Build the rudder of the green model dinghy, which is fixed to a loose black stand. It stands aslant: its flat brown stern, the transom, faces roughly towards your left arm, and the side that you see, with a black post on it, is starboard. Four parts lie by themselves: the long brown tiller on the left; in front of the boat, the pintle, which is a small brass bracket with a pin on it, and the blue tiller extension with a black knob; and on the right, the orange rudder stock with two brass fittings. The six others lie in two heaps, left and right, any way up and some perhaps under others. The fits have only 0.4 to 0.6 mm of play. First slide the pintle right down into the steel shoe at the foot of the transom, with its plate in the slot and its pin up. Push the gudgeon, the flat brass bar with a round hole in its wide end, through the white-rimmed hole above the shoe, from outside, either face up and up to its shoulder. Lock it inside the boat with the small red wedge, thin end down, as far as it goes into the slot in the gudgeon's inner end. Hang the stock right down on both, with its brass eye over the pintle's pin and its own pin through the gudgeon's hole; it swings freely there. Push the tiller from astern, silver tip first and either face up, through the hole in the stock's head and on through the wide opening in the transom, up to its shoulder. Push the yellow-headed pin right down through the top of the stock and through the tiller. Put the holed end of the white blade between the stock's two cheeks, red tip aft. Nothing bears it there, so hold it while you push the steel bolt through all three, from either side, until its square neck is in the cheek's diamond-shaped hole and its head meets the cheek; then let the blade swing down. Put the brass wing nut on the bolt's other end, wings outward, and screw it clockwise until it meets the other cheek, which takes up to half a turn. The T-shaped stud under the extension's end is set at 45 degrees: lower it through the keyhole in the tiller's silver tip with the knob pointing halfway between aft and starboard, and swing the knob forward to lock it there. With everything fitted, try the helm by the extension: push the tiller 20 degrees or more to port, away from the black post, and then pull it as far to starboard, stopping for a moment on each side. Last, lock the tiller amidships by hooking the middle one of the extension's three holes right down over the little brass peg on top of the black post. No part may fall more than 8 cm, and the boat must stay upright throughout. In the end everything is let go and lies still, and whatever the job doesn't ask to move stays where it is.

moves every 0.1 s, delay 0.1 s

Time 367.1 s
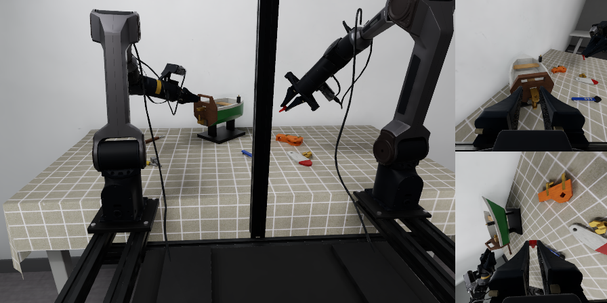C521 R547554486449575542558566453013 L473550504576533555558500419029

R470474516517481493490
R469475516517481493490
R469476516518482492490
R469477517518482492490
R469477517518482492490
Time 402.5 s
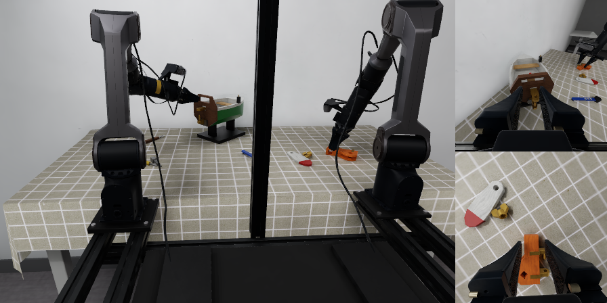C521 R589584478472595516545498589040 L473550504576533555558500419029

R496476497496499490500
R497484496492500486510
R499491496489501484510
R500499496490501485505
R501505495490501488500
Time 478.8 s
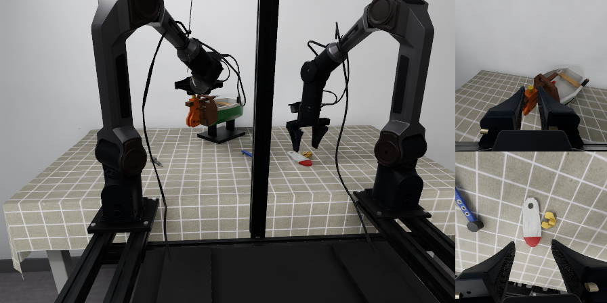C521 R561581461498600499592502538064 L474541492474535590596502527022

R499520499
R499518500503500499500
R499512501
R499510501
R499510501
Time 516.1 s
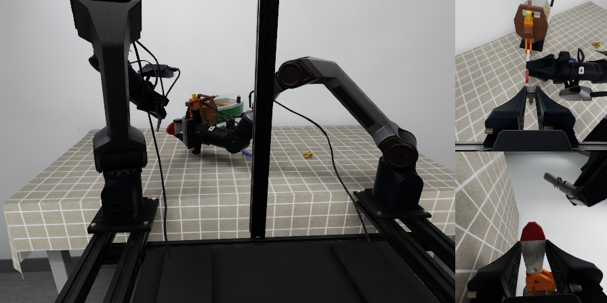C521 R459568476415498552501400499042 L453554460535574558586499449015

R504499507
R505499508
R504500506
R504500506
R504500506
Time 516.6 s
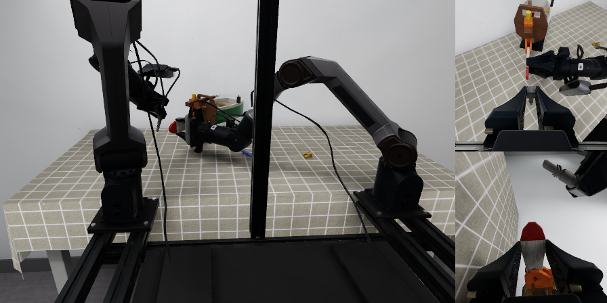C521 R460568478415498552502400499042 L453554460535574558586499449015

R503500506
R503501506
R503500506
R503500505
R502500505
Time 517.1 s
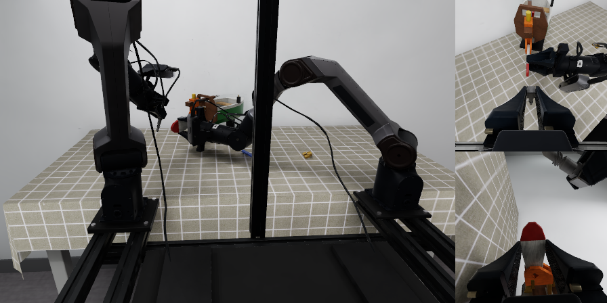C521 R462568480414498552502400499042 L453554460535574558586499449015

R501501503
hold
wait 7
R500501501 L499496510497497496490
R500502500 L499491520495494493490
R500502500 L499487531491490489490
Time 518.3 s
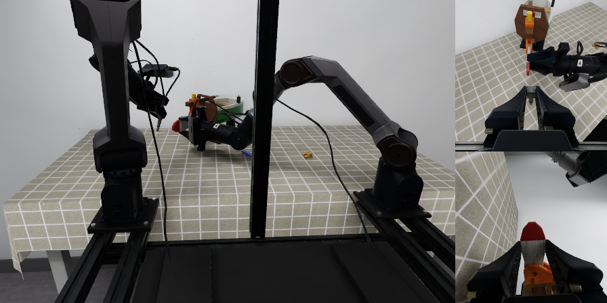C521 R462568481415498552502400499042 L453554462535574557587497450015

R500502500 L500486536489488487490
R500502500 L501489536487487486490
L501491534487487485490
R500502500 L501493532486487485490
L501495530486488485490
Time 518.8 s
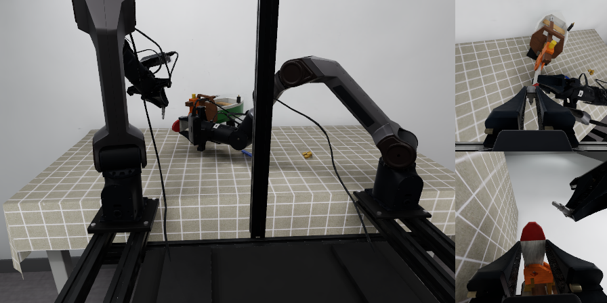C521 R462568481415498552502400499042 L452549477539575553592475469015

L501497528486488485490
L500498527487488485490
L500500525487488485490
L501501524487488485490
L500503523487487485490
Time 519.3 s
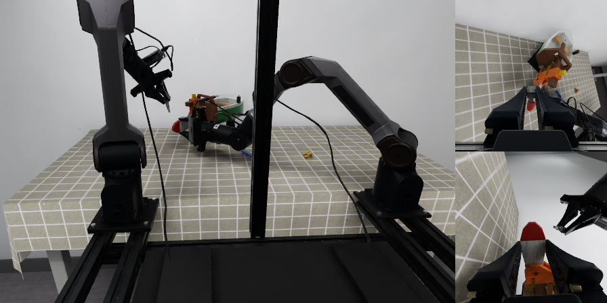C521 R462568481415498552501400499042 L451549490545575547588452492015

L499505522487487485490
L500507520487487484490
L500508519487487484490
L500509517487487484490
L500510516488487484490
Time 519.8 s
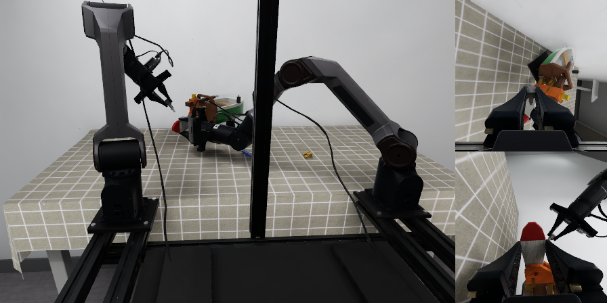C521 R462568481415498552501400499042 L451554500552574543575437518015

L499512514488487484490
L498514514488486484490
L498517512488486484490
L498519511488486484490
L499518507489488485490
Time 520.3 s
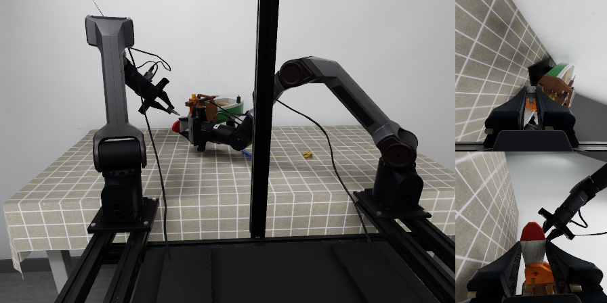C521 R462568481415498552501400499042 L451562505559570540555429544015

L499516504491490488490
L499510502494493491490
L503505499497495494490
L506502496498497496490
L507502495499498498490
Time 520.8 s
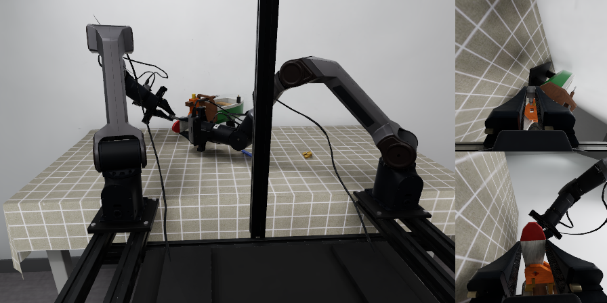C521 R462568481415498552501400499042 L451569507564566540540428557015

L507500496
L507497496
L508495496
L508494495
L506494496
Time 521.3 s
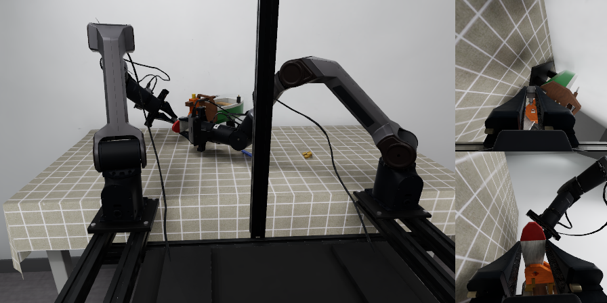C521 R462568481415498552501400499042 L454571505564566540538428559015

L504495498
L502495499
L501495499
L501495499
L501495499
L501495499
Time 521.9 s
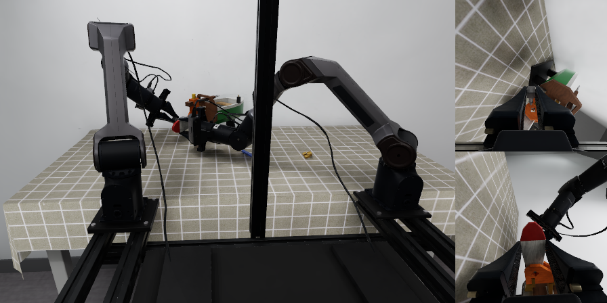C521 R462568481415498552501400499042 L455570504564566540538428558015

L501497499
hold
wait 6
L502500499498501499490
L504500499497502499490
L506499498497503498490
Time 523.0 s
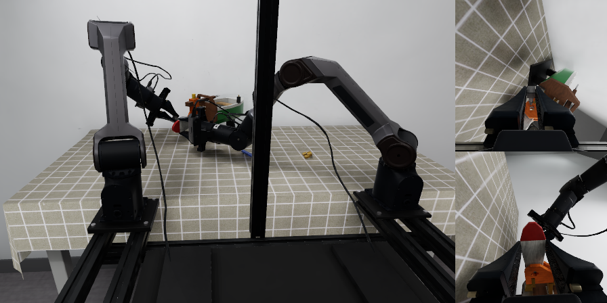C521 R462568481415498552502400499042 L455569504564565541537428558015

L507499498496504498490
L505500498497503499490
L502502498497502500490
L501502498
L500502499
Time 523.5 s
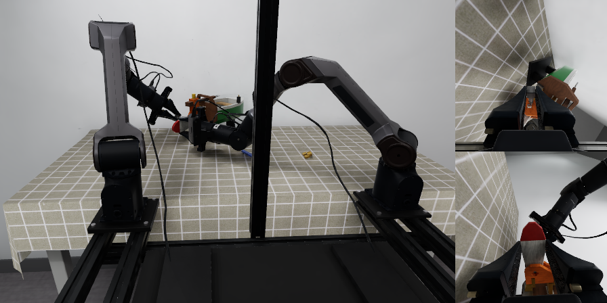C521 R462568481415498552502400499042 L457568504565565538538428559015

hold
hold
hold
L500502499
hold
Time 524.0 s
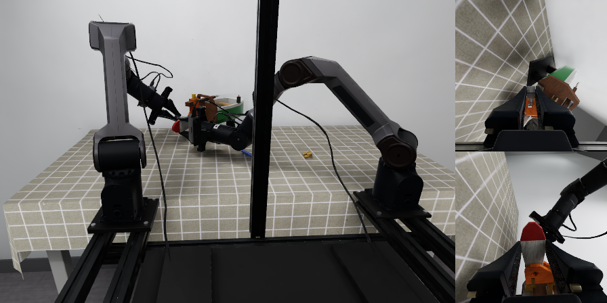C521 R462568481415498552502400499042 L457568504566566537538429559015

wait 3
L501500500
L502500499500502500490
L503500499
L503499498
L502499499
hold
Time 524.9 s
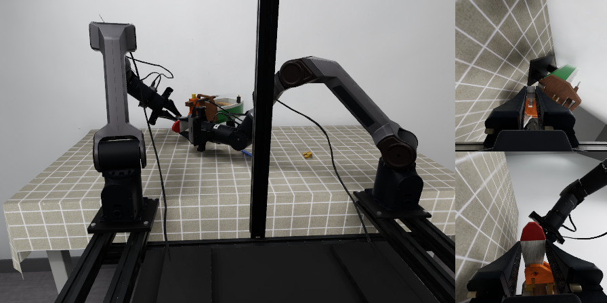C521 R462568481415498552502400499042 L458569503566566535539429559015

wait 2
L502499498
L503499497
L504499497
L504499496
L504499496
L503499496
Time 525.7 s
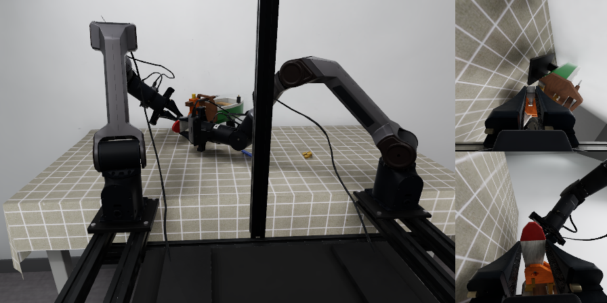C521 R462568481415498552502400499042 L459569503567566534540430559015

L504499496
L504499497
L503499499
hold
hold
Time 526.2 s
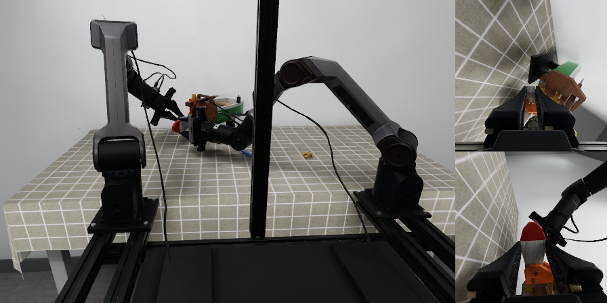C521 R462568481414498552502400499042 L460569501567567533540430559015

hold
hold
hold
hold
hold
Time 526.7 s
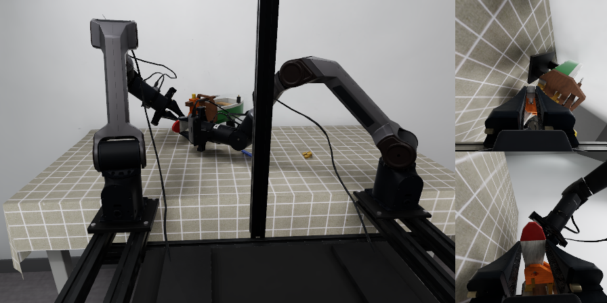C521 R462568481414498552502400499042 L461569501567566535540429559015

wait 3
L501500499
L503500499500499499490
L504500497
L505500496
L505500496
L506501496
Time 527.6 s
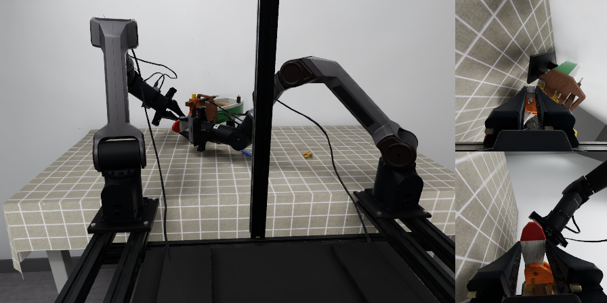C521 R462568481414498552502400499042 L461569501566566536538429559015

L508501495
L510500495
L510500494
L507499495
L505499496
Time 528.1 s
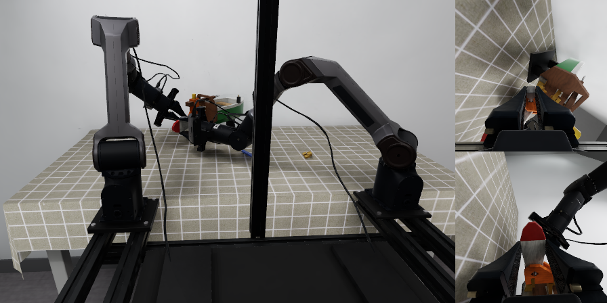C521 R462568481414498552502400499042 L463569499566566536539429559015

L503499497
L502499498
L502499498
L502499498
L502499498
L502499498
L502499498
L502499498
L502499498
L502499498
L502500499
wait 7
L502499498500500500507
L504499496
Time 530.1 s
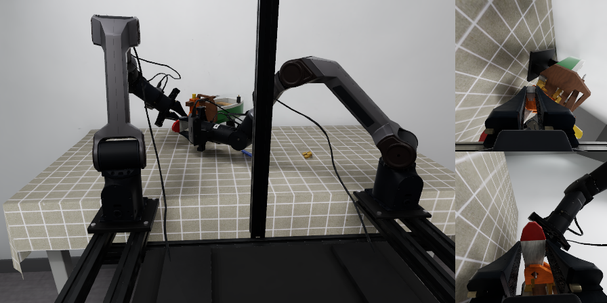C521 R462568481414498552502400499042 L464569499566566536539429559015

L504499496
L504499497
L504499497502500499500
L503498497504501498500
L504499497499501501500
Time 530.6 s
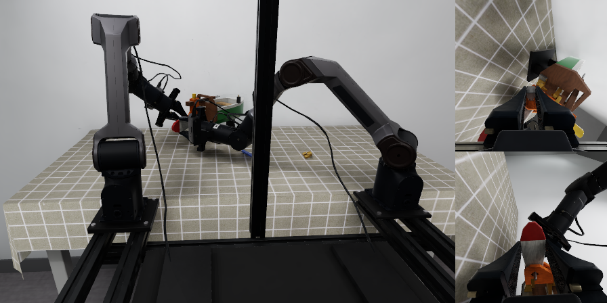C521 R462568481414498552502400498042 L465569498566565537538428559015

L504500498493501504500
L503499498495500503500
L500499499501500501500
L499498500504500500500
L501498499
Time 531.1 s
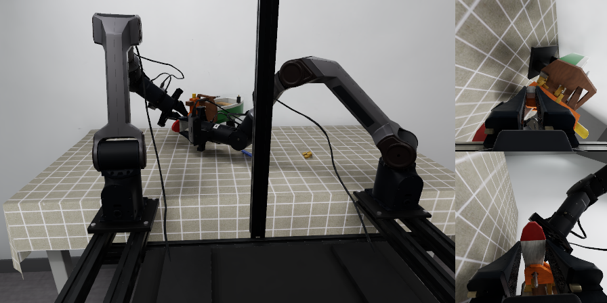C521 R462568481414498552502400498042 L467569497566567534539430560015

L501499498
L502499498
L502499498
L502499498
L502499498
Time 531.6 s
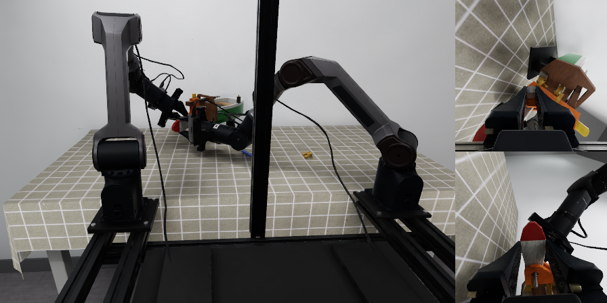C521 R462568481414498552502400498042 L467569497565566536539429559015

L502499498
L502499498
L502499498
L502499498
L501499499
L501499499
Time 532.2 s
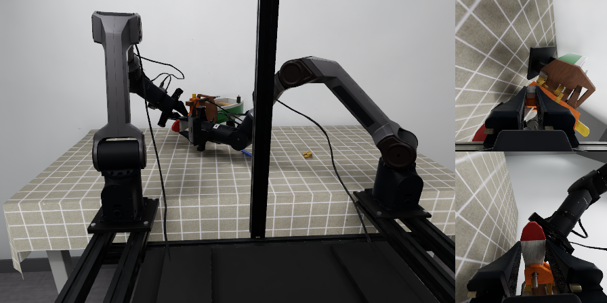C521 R462568481414498552502400498042 L467569497565566537539429559015

L501499499
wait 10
R500500500500500500490 L499500500499500500490
L496501502
R500500500500500500515 L497501502
R500500500500500500515 L497501502
R500500500500500500509 L496502502
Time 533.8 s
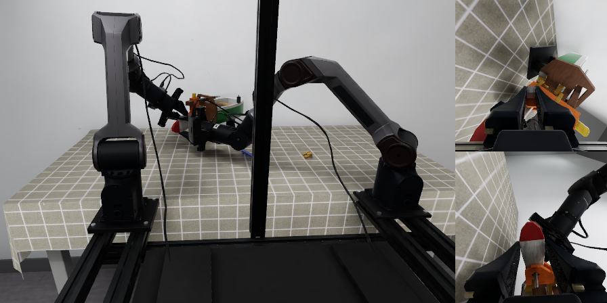C521 R462568481414498552501400499050 L467568497566566536539429559015

L495502503
L495503504
L495503504
L495503503
L495502503
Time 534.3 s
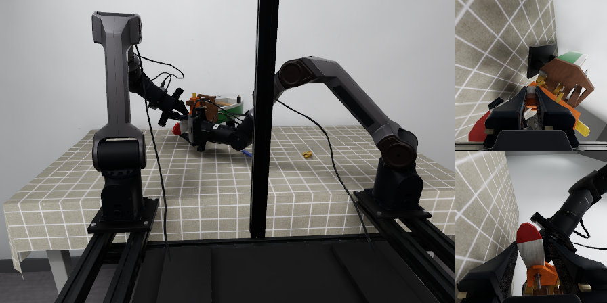C521 R462569481414498552501400499055 L468568496566566535539429559015

R502498499 L496502503
R503498498 L496502503
R511499494 L497502503
R518497489 L497502502
R524494487 L497502502
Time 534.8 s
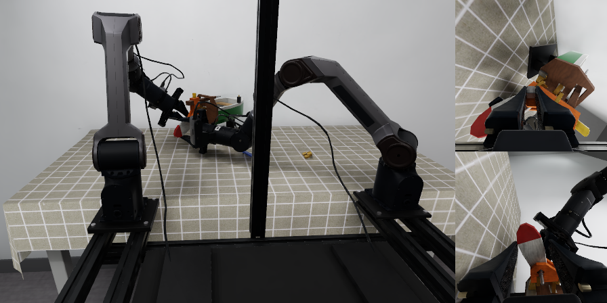C521 R463570480414500552500400500055 L468568496566566535540429559015

R526491486499500502500 L498502502
R524489491494501503500 L498501502
R520489494490501503500 L498501502
R518489497485502504500 L498501502
R519491499481503503500 L498501502
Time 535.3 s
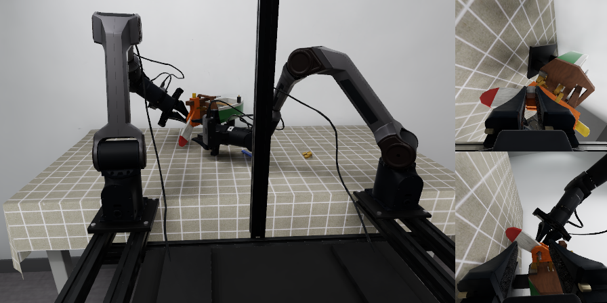C521 R474570476415504553501400508055 L468568496566566535539430559015

R520495500478504503500 L498501502
R521498500476505503500 L498501502
R521499500476505503500
R521499500476506503500
R522498501476507503500
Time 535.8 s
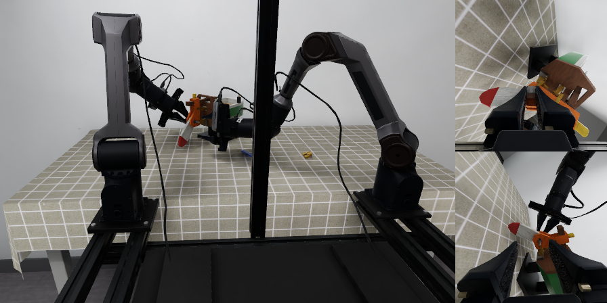C521 R482568475418516554507408538055 L467569497566566535539430559015

R521498500476508504500
R522499500476509504500
R522500500477509505500
R522501500477509505500
R522500500478510505500
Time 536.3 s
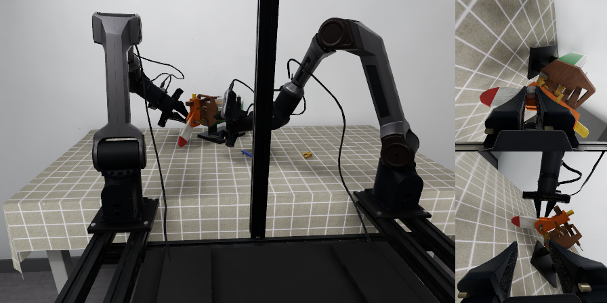C521 R490567475423530556518425564055 L467569497566567535539430559015

R522500499478510505500
R522500498478511505500
R522500499478512505500
R522501499479512505500
R522501499479512505500
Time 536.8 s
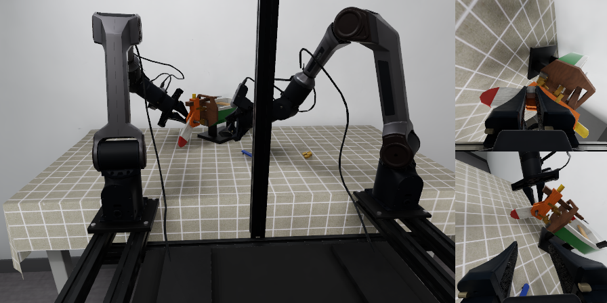C521 R499567475429542557533449579055 L467569497566567535539430559015

R522501499479513506500
R522501498480513506500
R522501498480514506500
R522502498481514505500
R522502498481514505500
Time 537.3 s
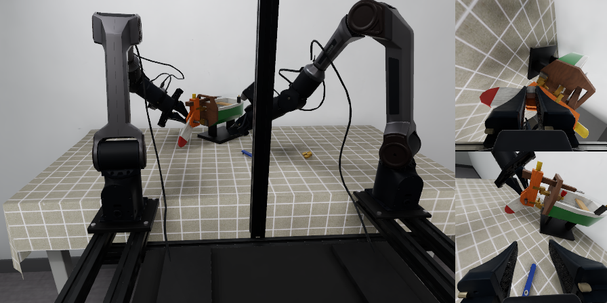C521 R507568475435552556552476582055 L467569497566567535539430559015

R522502498481515505500
R522502498481515506500
R522503498482516506500
R522503498482516506500
R521503498483516505500
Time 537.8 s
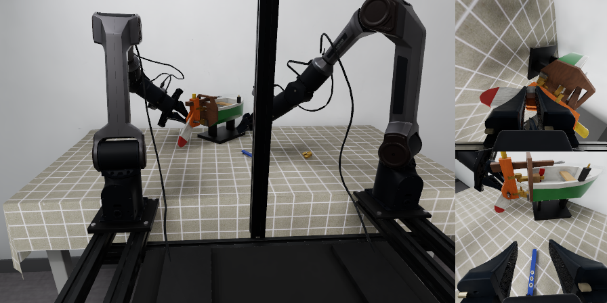C521 R516569475443561555570502571055 L467569497566567535539430559015

R521503498482517505500
R521503497483516504500
R521502497483517505500
R520501498484517505500
R520501498484518505500
